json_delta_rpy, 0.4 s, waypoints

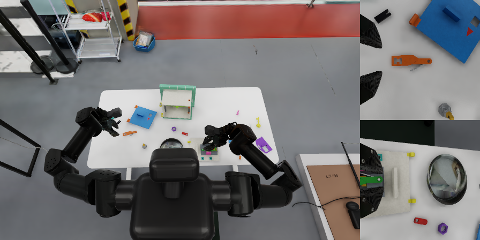R 355 -164 80, 0 51 -86, 100 1 1, 24. L 460 387 58, 6 -25 -97, -97 -26 0, 42. Camera -122 -30 1256, 49 1 -87, 1 -100 -1

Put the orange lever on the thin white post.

{"right": {"position": {"x": -0.2, "y": 0.1, "z": -0.2}}, "left": {"position": {"x": 4.7, "y": -29.3, "z": -46.4}, "rotation": {"roll": -0.2, "pitch": 0.2, "yaw": -0.1}, "grip": 0.43}}
